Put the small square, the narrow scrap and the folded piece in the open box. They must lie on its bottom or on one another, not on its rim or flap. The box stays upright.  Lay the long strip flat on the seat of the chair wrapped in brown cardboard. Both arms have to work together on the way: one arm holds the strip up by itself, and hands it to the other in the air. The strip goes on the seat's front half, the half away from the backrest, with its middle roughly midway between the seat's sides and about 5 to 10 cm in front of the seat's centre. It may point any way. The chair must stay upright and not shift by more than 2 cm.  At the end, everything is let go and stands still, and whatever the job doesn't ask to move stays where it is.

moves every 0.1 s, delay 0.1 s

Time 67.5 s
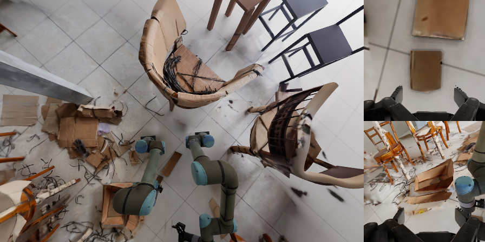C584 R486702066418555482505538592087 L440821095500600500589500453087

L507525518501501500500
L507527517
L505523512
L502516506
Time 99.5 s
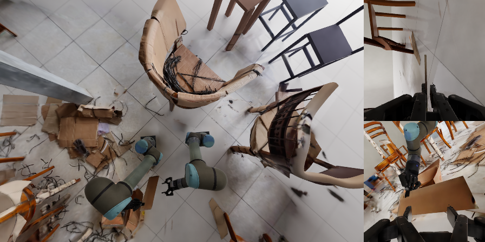C584 R462745121414536463490560580065 L417762077590538477465593514009

R477458507468515503500 L459440486495501487492
R478459508468514503500 L459439486495502486492
R477461509468513503500 L459437487495503486492
R477463509468513503500 L459437488495504486492
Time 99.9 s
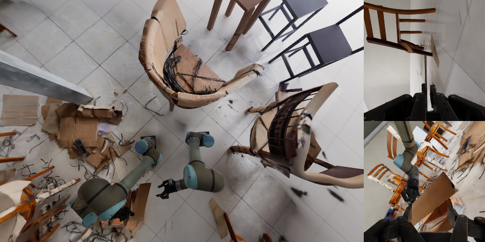C584 R454729123407518469499586551065 L402740071594520474481598508009

R474467509469511502500 L460440490495505488492
R472470508470510502500 L462443491495506489492
R468477505477508502500 L472458494497505492492
R466482502481506502500 L480471496498504494492
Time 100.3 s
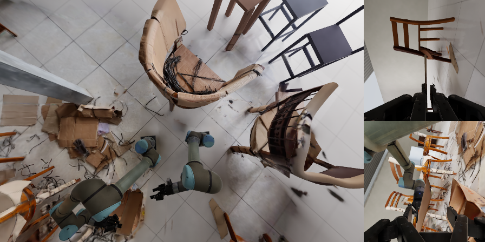C584 R444717126403504477501599515065 L389718068595504468496600503009

R464490499489504501500 L492489498499501497492
R464493497493502500500 L496496499
R466498495
R468500495
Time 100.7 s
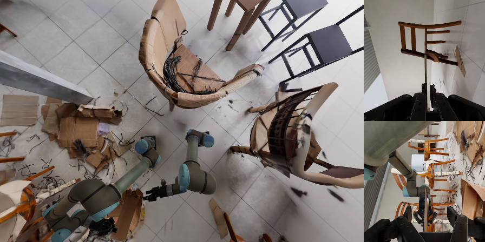C584 R432713125402500482500600500065 L385713067594500466500600502009

R473502495
R475501496
R481501497
R484501498
